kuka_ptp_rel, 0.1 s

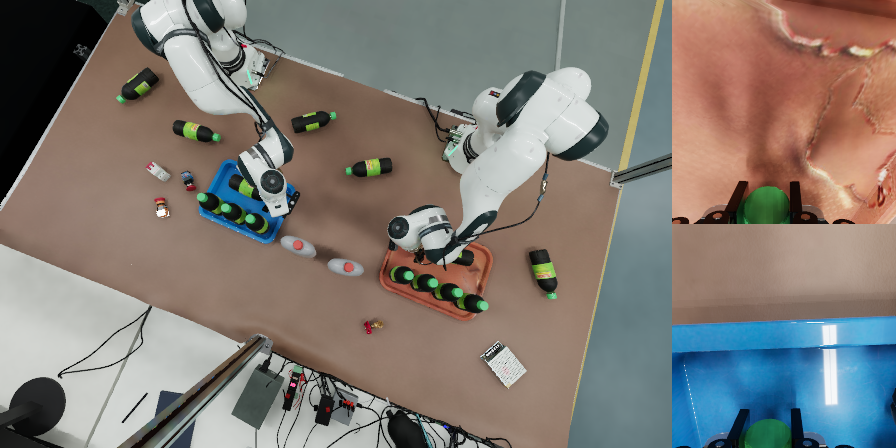R joints 25 34 17 -108 -25 129 -28, 457 -161 30, -1 -21 -98, 100 -6 0, 31. L joints -12 18 -6 -137 42 133 28, 423 482 31, -9 49 -87, -99 -16 1, 31. Camera 647 178 1193, -16 -5 -99, -36 93 1

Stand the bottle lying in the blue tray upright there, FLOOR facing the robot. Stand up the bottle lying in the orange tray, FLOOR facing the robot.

R: PTP_REL {A1 -0.21, A2 -0.78, A3 0.23, A4 -0.16, A5 0.35, A6 -0.58, A7 -0.32}
R: GRIP(0.3)
L: PTP_REL {A1 0.25, A2 -1.24, A3 -0.10, A4 -0.46, A5 -0.52, A6 -0.50, A7 0.84}
L: GRIP(0.0)
